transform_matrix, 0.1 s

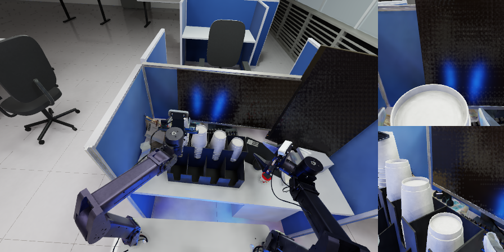R 337 -247 290, 65 76 -1, 76 -65 -2, 88. L 420 129 368, 100 -2 -3, -2 -100 -2, 80. Camera -83 69 869, 68 3 -74, 7 -100 3
right matrix: 0.016 0.757 0.653 0.337 -0.005 -0.653 0.757 -0.247 1.000 -0.015 -0.006 0.290; gripper: 0.088
left matrix: 0.034 -0.018 0.999 0.420 -0.025 -1.000 -0.017 0.129 0.999 -0.024 -0.035 0.368; gripper: 0.080

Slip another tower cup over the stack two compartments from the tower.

right matrix: 0.016 0.756 0.655 0.337 -0.005 -0.655 0.756 -0.247 1.000 -0.015 -0.007 0.290
left matrix: 0.024 -0.020 1.000 0.425 -0.017 -1.000 -0.020 0.129 1.000 -0.016 -0.025 0.372; gripper: 0.058
